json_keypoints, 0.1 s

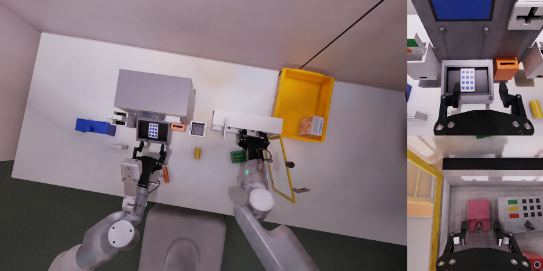R 674 -192 118, 76 0 -65, 0 100 0, 41. L 576 116 137, 86 0 -51, 0 -100 0, 58. Camera 605 -44 812, 5 1 -100, 14 -99 0
{"right": {"points": [582.1, -192.1, 195.9, 673.6, -222.0, 118.2, 673.4, -161.5, 118.2]}, "left": {"points": [473.4, 116.5, 198.5, 576.2, 77.2, 136.9, 576.4, 154.9, 136.5]}}

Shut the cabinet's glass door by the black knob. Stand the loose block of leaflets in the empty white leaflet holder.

{"right": {"points": [552.4, -193.8, 223.8, 643.9, -223.7, 146.1, 644.1, -163.6, 146.4]}, "left": {"points": [458.0, 152.5, 177.6, 563.4, 111.7, 120.3, 563.5, 193.3, 120.5]}}
